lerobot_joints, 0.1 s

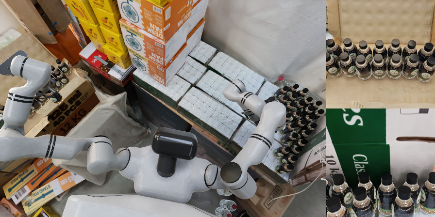R joints 73 69 -161 -70 -99 -115 332, 264 -467 130, -35 -74 -57, -91 42 0, 58. L joints 36 -14 30 90 80 104 -243, 219 548 327, 20 42 -89, 89 -45 0, 25. Camera -85 -4 1073, 38 7 -92, 19 -98 0
{"right_j1.pos": 73.3, "right_j2.pos": 68.5, "right_j3.pos": -161.3, "right_j4.pos": -69.8, "right_j5.pos": -99.0, "right_j6.pos": -115.1, "right_j7.pos": 332.4, "right_grip.pos": 90, "left_j1.pos": 36.5, "left_j2.pos": -13.9, "left_j3.pos": 30.0, "left_j4.pos": 90.0, "left_j5.pos": 79.9, "left_j6.pos": 103.6, "left_j7.pos": -243.1, "left_grip.pos": 39}

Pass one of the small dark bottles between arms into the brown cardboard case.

{"right_j1.pos": 71.0, "right_j2.pos": 67.5, "right_j3.pos": -161.9, "right_j4.pos": -71.2, "right_j5.pos": -99.9, "right_j6.pos": -113.2, "right_j7.pos": 332.7, "right_grip.pos": 89, "left_j1.pos": 37.4, "left_j2.pos": -13.2, "left_j3.pos": 35.3, "left_j4.pos": 82.1, "left_j5.pos": 80.4, "left_j6.pos": 98.2, "left_j7.pos": -234.2, "left_grip.pos": 0}
